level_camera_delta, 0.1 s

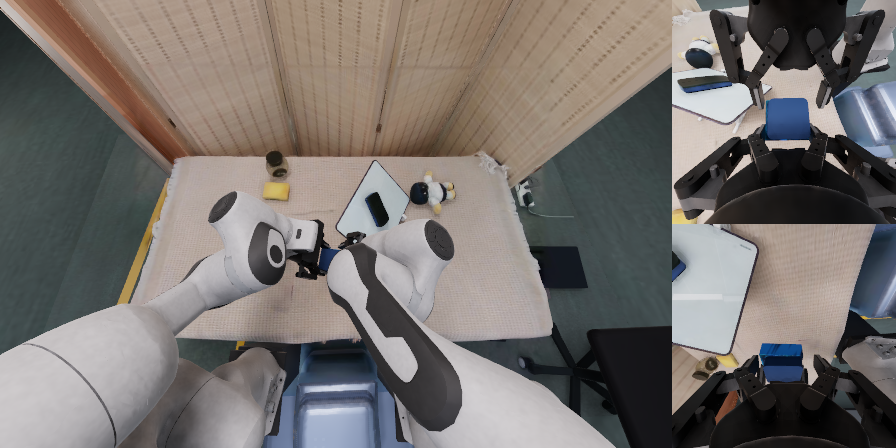R 5 651 151, -48 87 8, -14 2 -99, 85. L -39 660 164, 49 87 -7, -14 -1 -99, 62. Camera 854, -1 93 38, 100 1 0

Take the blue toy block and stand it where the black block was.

R494503506499499502501 L500500500500500500460
